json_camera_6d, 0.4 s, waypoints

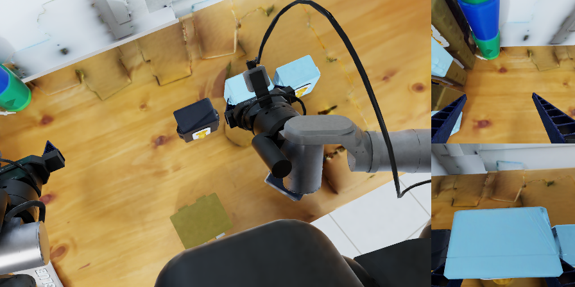R 73 -114 931, -29 -51 81, 92 -39 9, 88. L -384 21 826, -28 -52 81, 92 -39 7, 103. Camera 1016, 0 -18 -98
{"right": {"position": [0.073, -0.114, 0.931], "rotation": [-0.267, -0.768, -0.581, 0.918, -0.386, 0.088], "gripper": 0.088}, "left": {"position": [-0.384, 0.021, 0.826], "rotation": [-0.277, -0.763, -0.584, 0.920, -0.386, 0.067], "gripper": 0.103}}

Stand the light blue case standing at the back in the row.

{"right": {"position": [0.077, -0.101, 0.986], "rotation": [-0.276, -0.769, -0.577, 0.918, -0.389, 0.079], "gripper": 0.068}, "left": {"position": [-0.384, 0.021, 0.826], "rotation": [-0.276, -0.763, -0.584, 0.921, -0.384, 0.067], "gripper": 0.103}}
